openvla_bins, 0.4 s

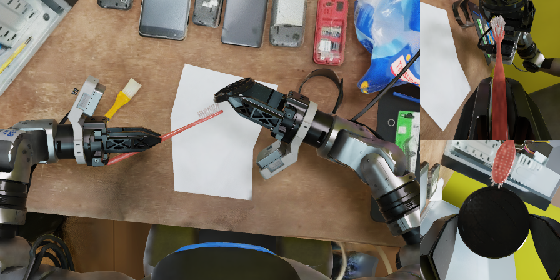R 39 -64 752, -91 -41 4, -20 35 -91, 61. L -79 -2 765, 100 -4 9, 9 27 -96, 11. Camera 878, -4 -3 -100

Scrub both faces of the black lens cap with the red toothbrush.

126 129 131 111 128 132 62 116 139 131 141 122 127 0
